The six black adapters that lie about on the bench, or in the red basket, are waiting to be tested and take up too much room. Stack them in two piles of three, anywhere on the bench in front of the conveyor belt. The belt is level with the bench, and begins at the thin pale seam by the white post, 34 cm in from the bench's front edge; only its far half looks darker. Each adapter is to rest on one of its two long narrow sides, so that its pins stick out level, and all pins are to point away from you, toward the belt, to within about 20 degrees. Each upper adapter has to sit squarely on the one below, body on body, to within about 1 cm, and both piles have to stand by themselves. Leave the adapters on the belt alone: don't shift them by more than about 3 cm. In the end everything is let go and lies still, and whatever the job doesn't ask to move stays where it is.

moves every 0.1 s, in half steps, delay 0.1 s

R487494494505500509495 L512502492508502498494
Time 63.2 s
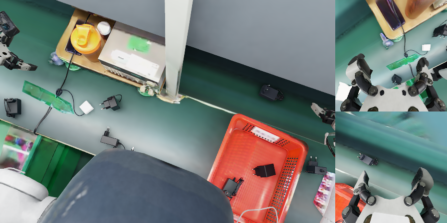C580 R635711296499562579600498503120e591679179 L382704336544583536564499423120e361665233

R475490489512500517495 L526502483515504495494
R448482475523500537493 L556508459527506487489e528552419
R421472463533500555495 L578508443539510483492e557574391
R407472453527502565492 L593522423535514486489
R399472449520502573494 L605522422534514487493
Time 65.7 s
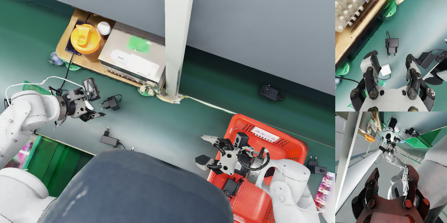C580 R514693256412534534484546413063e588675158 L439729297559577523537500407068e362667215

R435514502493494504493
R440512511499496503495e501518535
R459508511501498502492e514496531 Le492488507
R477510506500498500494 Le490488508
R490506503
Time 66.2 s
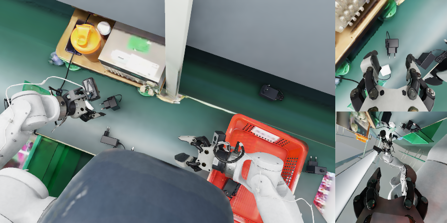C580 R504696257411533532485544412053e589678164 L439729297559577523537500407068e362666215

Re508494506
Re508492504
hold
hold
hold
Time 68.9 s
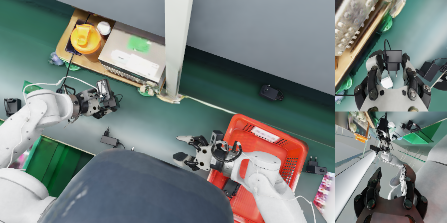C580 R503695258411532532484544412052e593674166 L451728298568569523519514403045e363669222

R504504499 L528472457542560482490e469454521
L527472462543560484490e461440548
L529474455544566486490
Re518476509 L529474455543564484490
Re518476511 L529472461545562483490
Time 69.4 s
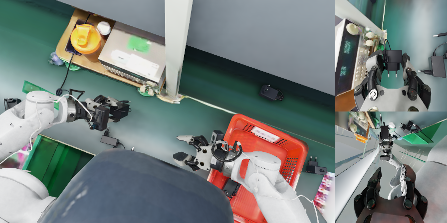C580 R503696258411533532485544412052e596670168 L461719286587548499467558425045e358660231

L531470460545562483490
L532468464547562483490
L533468466547562483490
R494500502 L533466466547564483490
R487504504 L535464465547564483490
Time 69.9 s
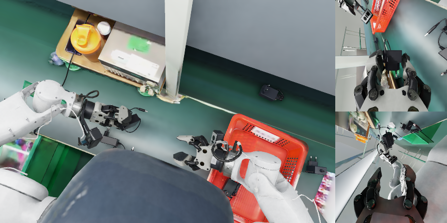C580 R503696258411533532485544412052e597669169 L468713276585542469450584477045e360660243

R473508509e497512522 L536462467546562481490
R464512512e493520530 L538462467548562478490
R460512513 L534466470544558481490
R460512513 L532466470539554483490
R470508510 L525474479527538487490e522494548
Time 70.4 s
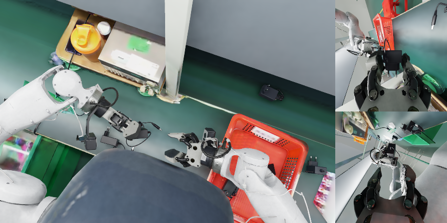C580 R495699261411533532485544412052e595674174 L475705267567548444468587537045e368666253

R477506507 L519482487518522492490e509478539
R489504504 L504494494510510499490
R496500501e507494508 L502494499
Re509490508
hold
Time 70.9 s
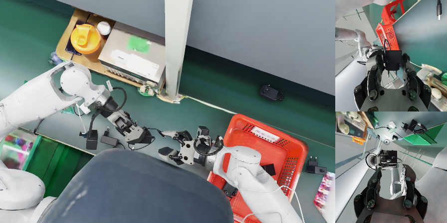C580 R492700262411533532485544412052e593677176 L477703265564551442475585546045e370665259

hold
hold
hold
hold
hold
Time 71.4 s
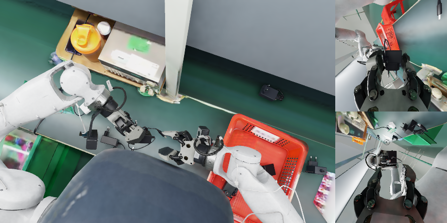C580 R492700262411533532485544412052e593677177 L477703265564551442475585546045e370665259

hold
R482508504
R465514507501502497500
R451516510
R445516512
R458512512
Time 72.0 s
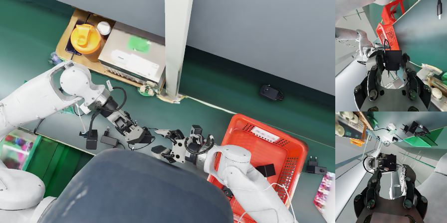C580 R483704264412534533484545412052e589682180 L477703265564551442475585546045e370665259

R471508509
R487504506499500498460
R496500501499500498460e505496509
R498496501502500499462e508492506
R500496500502500499471
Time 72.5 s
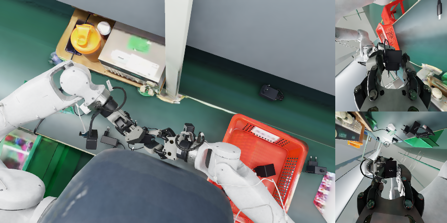C580 R481705265412535533485545412030e586684183 L477703265564551442475585546045e370665259

R500498500501500502471
R498498501501500502471
hold
hold
L500502500500500500524
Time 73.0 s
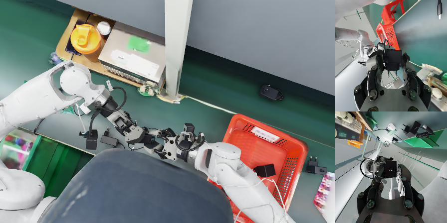C580 R481705265412534533485545412030e587684183 L477703265564550442475585546045e370665259

L500500500500500500524
L500500500500500500520
Le496480512
L490494508e490470516
L480488517
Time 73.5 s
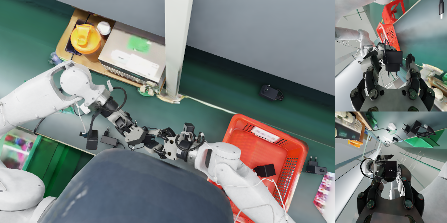C580 R481705265412534533484545412030e587684183 L477702266564550442475585546068e369662260

L467474534
L452462547
R491516499495502497490 L455466548
R482530497488504496490 L465472541e485454511
R457562497476508491490 L482484523e491462511
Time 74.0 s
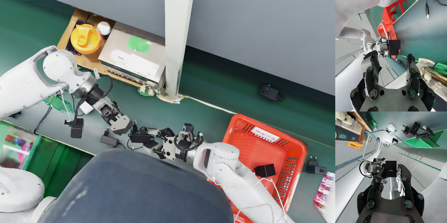C580 R478710265414539533483540410030e582688186 L466695275563550441475585546068e366655261

R438586497467512488490 L495496510
R419582491463512489490
R413572493460512488490
R410538494463510489490
R412510495467510490490 Le498482507
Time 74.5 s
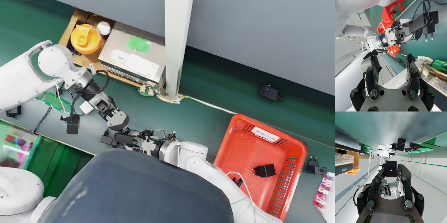C580 R458727264424559526475509404030e566697193 L466694275564550442475585546068e365651263

R427496496477508493490 Le498480507
R444496497484504495490
R471516501491502497490
R488530502
R500532500
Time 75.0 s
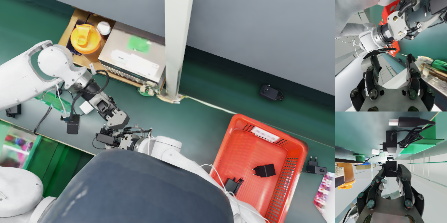C580 R448730264426564522472500404030e554701198 L466694275564551442475585546068e365649263

R501524496
R502512499 Le500486506
R502508499 Le500486506
R502504499
hold
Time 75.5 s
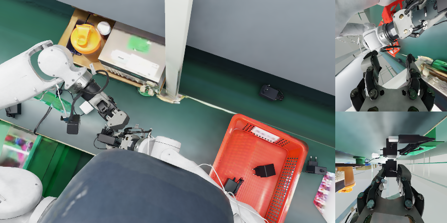C580 R448732264426564522472500404030e554701198 L466694275564551442475585547068e365648264

hold
hold
R503504497499496498490
R506508494497492497490
R506510498
R503510503
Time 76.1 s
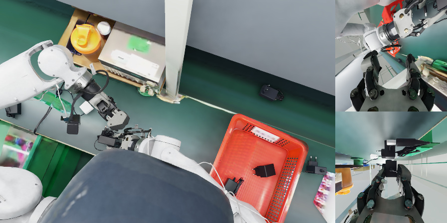C580 R449733263427565518475499403030e554701199 L466694275564551442475585546068e365648264

R501510502
R501510502
R503508501
R502504499
R500504500
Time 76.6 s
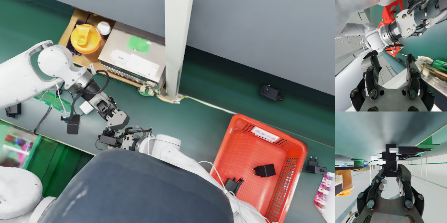C580 R449735263427565518475499403030e554701199 L466694275564551442475585546068e365648264

R500506500
R500506500
R500500500
hold
hold
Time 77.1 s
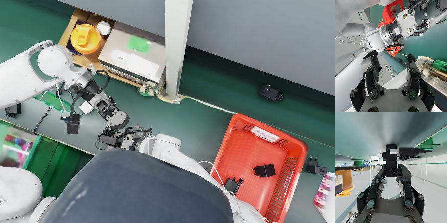C580 R449735263426565518475499403030e554701199 L466694275564551442475585546068e365648264

hold
R500500500500500500523
R500500500500500500523
R500500500500500500519
R502500499
R510492499
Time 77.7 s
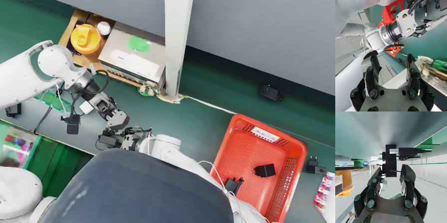C580 R449735263426565518475499403052e555700198 L466694275564551442475585546068e365648264

R518486496
R536470495
R552458491
R567456499510490492500
R576462507518480486500
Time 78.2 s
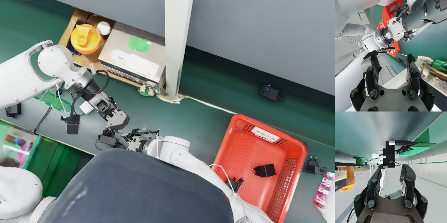C580 R458727260427566516479501402052e563697198 L466694275564551442475585546068e365648264

R600464522531468473500
R621466530540458462500
R633466534540456455516
R636466529538458454516
R635468519534460455509e590398531
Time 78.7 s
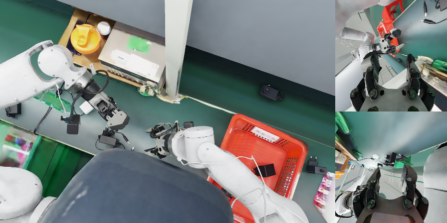C580 R488720265446583515522531408066e582681206 L466694275564551442475585546068e365648264

R631472510526464456500e609344536
R632480499518466458500
R634484490514468460500
R629490475505470465500
R623492464498472469500
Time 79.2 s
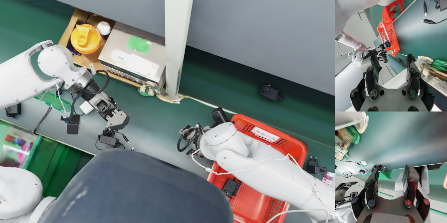C580 R519716261471595513560529426067e601645209 L466694275564551442475585546068e365648264

R621498452492476475500
R613502440486478482500
R607508429480478490500
R602510420475480494500
R596516414470484499500e498454456
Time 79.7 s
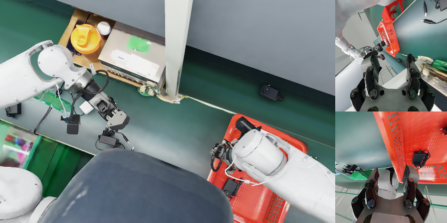C580 R546717244483598492579509440067e604618200 L466694275564551442475585546068e365648264

R587520411470486504500e492450475
R568532425475490502500
R546540441482494502500
R518548458490496501500
R500554473e497516530
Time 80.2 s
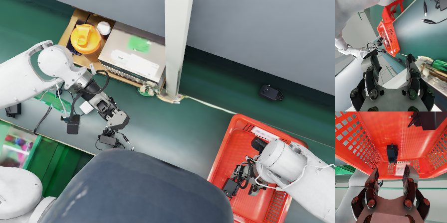C580 R560726227481594473584501446067e604613196 L466694275564551442475585546068e365648264

R492542482e495508531
R497526484
R498512494
R499504498
hold
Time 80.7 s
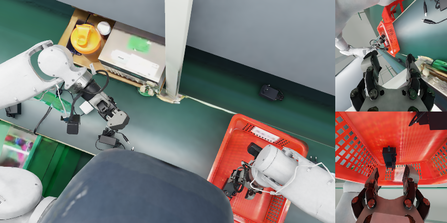C580 R559732224481594472585501447067e603616201 L466694275564551442475585546068e365648264

hold
R492520496498498501500
R485540494497496499500
R482556485
R481562481498496501500
R486546482
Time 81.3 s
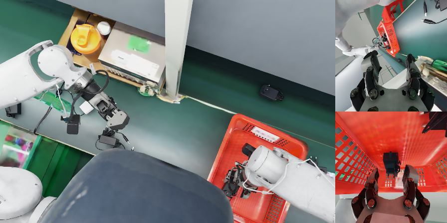C580 R556743223483594471586500449067e603620206 L466694275564551442475585546068e365648264

R491530486
R496514495500500500460e493500517
R499504498500500500460e493490517
R502500499500498500460
R502500499500500500460
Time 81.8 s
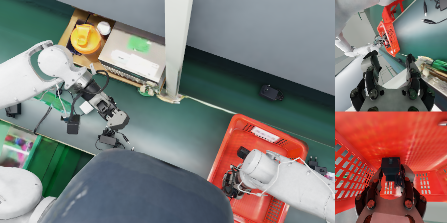C580 R555746221482594471586500449045e602623210 L466694275564551442475585546068e365648264

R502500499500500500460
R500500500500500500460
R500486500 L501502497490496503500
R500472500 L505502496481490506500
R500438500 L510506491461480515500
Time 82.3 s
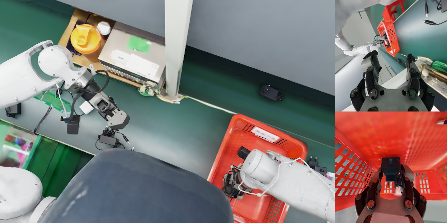C580 R555744221482594470586500449045e602620207 L467694275565548441472587540068e365648264

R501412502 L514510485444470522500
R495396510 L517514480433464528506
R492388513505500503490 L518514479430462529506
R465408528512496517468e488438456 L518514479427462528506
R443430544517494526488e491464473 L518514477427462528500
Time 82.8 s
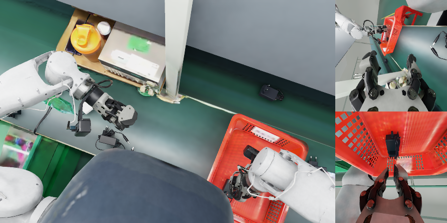C580 R551719223477593473586507450000e602608198 L472695272576528442449581472074e365651263

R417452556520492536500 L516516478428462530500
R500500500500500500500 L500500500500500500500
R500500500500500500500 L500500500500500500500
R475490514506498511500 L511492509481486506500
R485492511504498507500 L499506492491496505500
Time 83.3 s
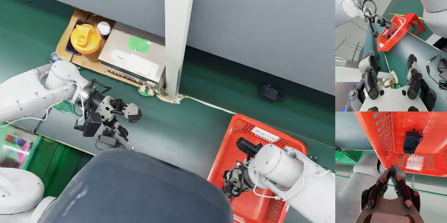C580 R543714229466592478586521454000e601605195 L474696271582521447448564444076e364651260

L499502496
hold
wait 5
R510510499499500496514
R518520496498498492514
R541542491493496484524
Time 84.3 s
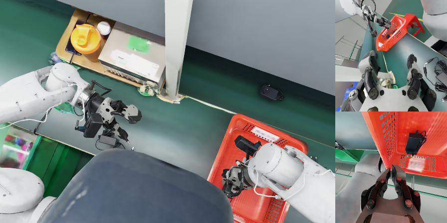C580 R546717228469592477587518455015e601606198 L474696270582521447448564444076e364651260

R559560487489494478515
R558564485489494478522
R549560484489496480515
R527546485492498488522
R509532489496498495515
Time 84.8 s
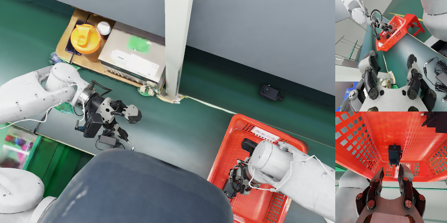C580 R557730226484594470590501457045e599609207 L474696270582521447448564444076e364651260

R499520492499498498522
R499512496500498500515
R499504498500500500508
hold
hold
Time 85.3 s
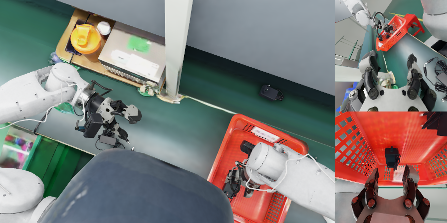C580 R557733225485594469590501457067e599613209 L474696270582521447448564444076e364651260

hold
R496522493
R491544486500502500500
R488560477
R487566475498504501500
R489550478
R491534484
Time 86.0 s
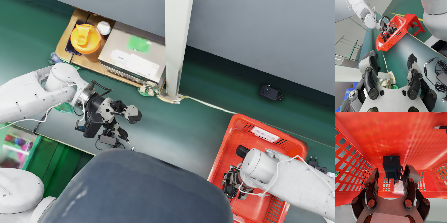C580 R555746220484594470589500455067e600620212 L474696270582521447448564444076e364651260

R496516495500498500460
R499504498500498500460
R499500503500500500460
R498500501500500500460
R500500500500500500460
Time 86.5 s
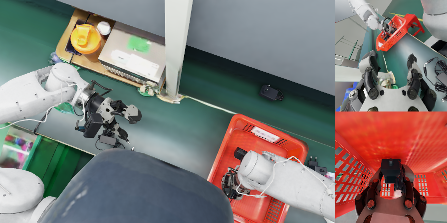C580 R555748220484594470589500455045e600622213 L474696270582521447448564444076e364651260

R500500500500500500460
hold
R500486500 L500500500500500500510
R500470500 L500500500500500500510
R501438502 L500500500500500500507
R501412502
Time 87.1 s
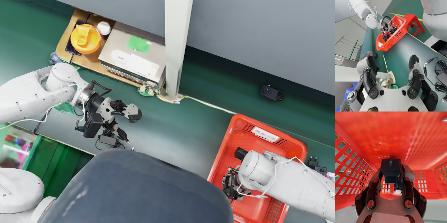C580 R555739219485594468589500455045e601617208 L474696270582521447448564444086e364651260

R487406517508498510490
R475410527511498520490
R454416547518496536490 L513500494492496502500
R436420563527494550490 L523502488485492505500
R427418572529494558490 L551504471466484513500
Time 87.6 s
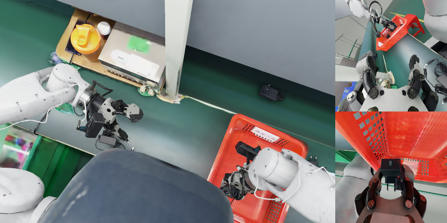C580 R544719227461589478587529461045e602609197 L477696270584520449448560439086e365654260

R424416575531496562490 L576508456452476520500
R422416578531496562490e520550470 L590510441442474521500
R421416574529494562490e516552497 L597510437438470522500
R435440559524494553490 L588508442451478518500
R450468546517496541490 L576506450464484512500
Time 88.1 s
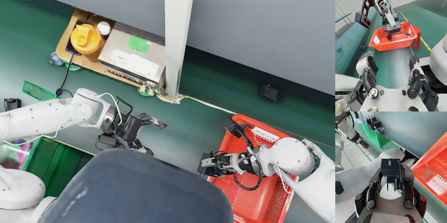C580 R524697246419558495558579481045e605617191 L499699258592516463461512409086e369665257

R472510524509498522490 L561506467481490506500
R489540510502500508490 L549506471492498501500e536550488
R496538501 L535504484e528536489
R497526499 L523504493
R500512500 L510504499
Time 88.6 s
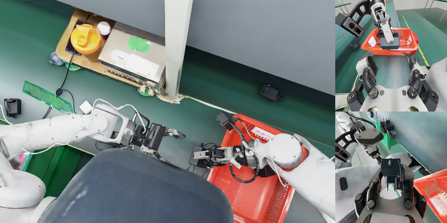C580 R520703249414550497550585484045e605621198 L511700252593515466465502406086e376674255

L503504501
L501504502
hold
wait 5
L518502496
L537504490
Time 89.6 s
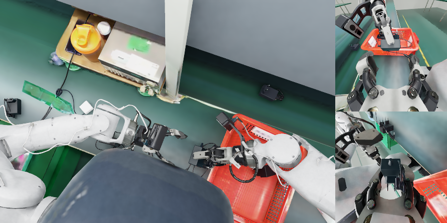C580 R520703249413550497550585484045e605622199 L514701252593515466465502406086e380677255

L549504484
L553506483500502500500
L542504486
L527502491
L511504496500500500460
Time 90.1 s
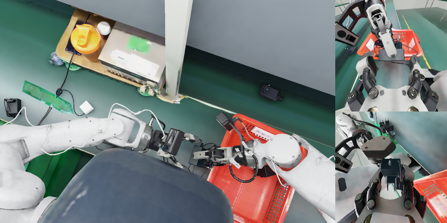C580 R520703249413550497550585484045e605622199 L523702249593515465465502406086e387683256

L504502499500500500460
L500500500500500500460
L499500498500500500460
L499500498500500500460
L499500498500502500460
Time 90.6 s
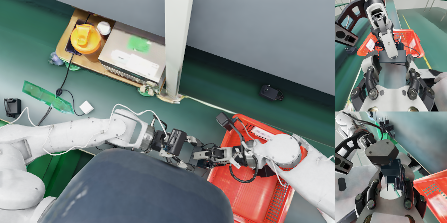C580 R520703249413550496550585484045e605622199 L524702249593515466465503406065e388683256

R501500502500500500524
R501500502500500500524
R502500499500500500519
hold
R510494499
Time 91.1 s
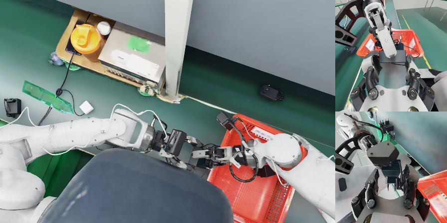C580 R520703249413550497550585484067e605622198 L524702249592515465464503407065e388683256

R518490498
R541478503
R558468504
R559476506503502503500 L487502511497494499490
R551490502506502506500 L473504519495488497490
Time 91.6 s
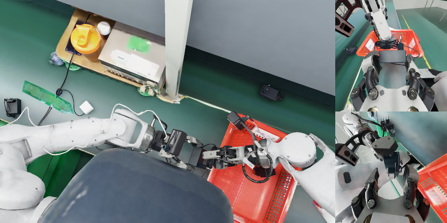C580 R530697249413549496549586485067e606622191 L523702249593514466465502406065e385682254

R547508495505504509500 L436516542487472494490
R544520494508508510500 L410522559480462490490
R545528489506512500500e506534448 L386536565475458495490
R546530487503516489500e503532432 L381534568474456498490
R546524491502510474500 L375536562473456502490e429430452
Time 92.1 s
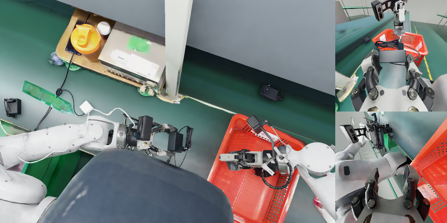C580 R544704247414551506550585486067e607626181 L497707266600504501501483401065e367668245

R546524491500504462500 L373534556472458505490e438424459
R544520494502492453500 L370534547474458511490
R543520490498480450500 L370534540476460516490
R543520490498464448500 L368534528476462523490
R544522488496456449500e497458562 L365532523478462528490
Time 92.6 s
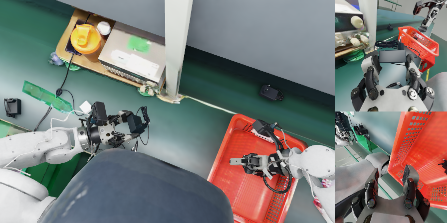C580 R555710244441581496581559495067e607624179 L467715279592517534538465414065e357647244

R547524489498446450500e493462570 L363532511481462533490
R544526488500438454500 L362532503483462539490
R544524486500430460500 L361532493485462543490
R543524484500424466500 L358530490488462546490
R544526486504420473500 L361534487492460547490
